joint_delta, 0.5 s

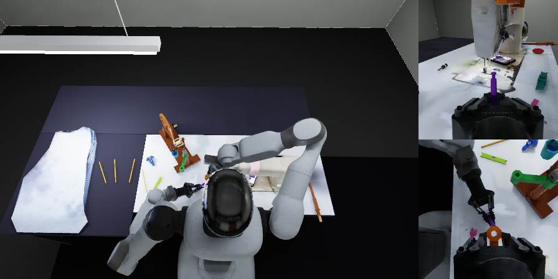R joints 49 72 -93 121 104 -40 3, 289 62 210, 1 32 -95, 100 -3 0, 27. L joints 97 -56 -27 -99 -14 -12 52, 297 92 40, 36 -88 -31, -93 -38 0, 10. Camera -170 42 1427, 50 1 -87, 1 -100 0

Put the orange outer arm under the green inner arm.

R447591459464644593666473 L500500500500500500500490
